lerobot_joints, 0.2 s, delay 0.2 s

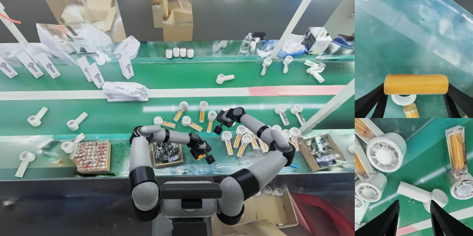R joints -72 54 -79 -88 -32 -17 -58, 483 -260 139, 20 -16 -97, 60 80 -1, 39. L joints -72 7 -98 -91 -2 18 -55, 308 -105 45, -11 -6 -99, -53 85 0, 68. Camera -100 47 1196, 51 -1 -86, -1 -100 1
{"right_j1.pos": -71.9, "right_j2.pos": 53.6, "right_j3.pos": -79.0, "right_j4.pos": -88.1, "right_j5.pos": -32.3, "right_j6.pos": -16.9, "right_j7.pos": -58.5, "right_grip.pos": 43, "left_j1.pos": -71.7, "left_j2.pos": 6.8, "left_j3.pos": -98.0, "left_j4.pos": -91.4, "left_j5.pos": -1.7, "left_j6.pos": 18.3, "left_j7.pos": -54.6, "left_grip.pos": 75}

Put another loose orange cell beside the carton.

{"right_j1.pos": -71.9, "right_j2.pos": 53.6, "right_j3.pos": -79.0, "right_j4.pos": -88.1, "right_j5.pos": -32.3, "right_j6.pos": -16.9, "right_j7.pos": -58.5, "right_grip.pos": 45, "left_j1.pos": -67.6, "left_j2.pos": 4.9, "left_j3.pos": -99.2, "left_j4.pos": -87.3, "left_j5.pos": -3.8, "left_j6.pos": 17.1, "left_j7.pos": -52.7, "left_grip.pos": 30}
